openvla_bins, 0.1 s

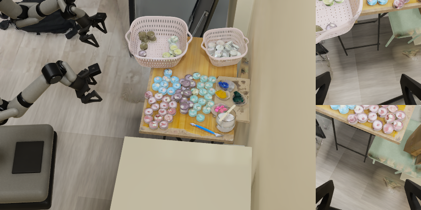R -247 -56 2088, 64 31 70, 30 74 -60, 89. L -252 -296 2284, 60 64 48, -32 74 -59, 89. Base. Camera 1782, 0 -62 -78

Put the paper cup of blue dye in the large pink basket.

128 128 128 128 128 128 255 128 128 128 128 128 128 252 132 128 128
